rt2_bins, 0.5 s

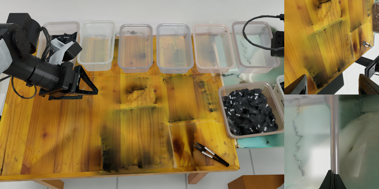R 493 -388 57, 44 9 -89, -3 -99 -11, 2. L 297 156 151, 1 -65 -76, -15 -76 64, 59. Camera 0 4 707, 46 2 -89, 1 -100 -2

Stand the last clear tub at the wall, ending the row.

0 128 127 138 128 128 128 167 128 128 128 128 128 128 100
